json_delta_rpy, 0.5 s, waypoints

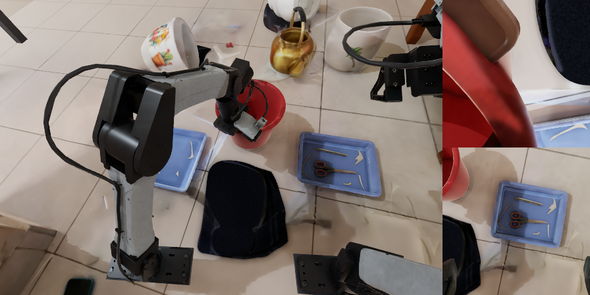R 275 -281 438, 46 -2 -89, 0 -100 2, 98. L 395 26 166, 14 -9 -99, -83 54 -16, 5. Camera -3 0 712, 51 11 -85, 6 -99 -9

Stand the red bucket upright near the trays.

{"right": {"position": {"x": 0.1, "y": 0.0, "z": 0.1}}, "left": {"position": {"x": -3.4, "y": -2.3, "z": -19.1}, "rotation": {"roll": 1.2, "pitch": 1.7, "yaw": -1.4}, "grip": 0.45}}
